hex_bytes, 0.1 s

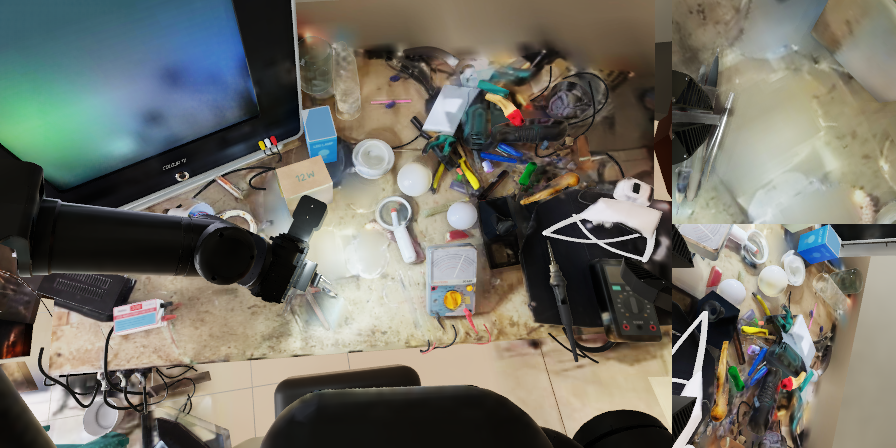R 453 512 152, -38 59 72, 88 -1 48, 94. L -68 740 157, 8 98 18, 91 0 -42, 8. Camera 777, 0 94 33, 100 0 0

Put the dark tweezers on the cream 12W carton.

8008008008008008000007F98048087F87FF805FFF
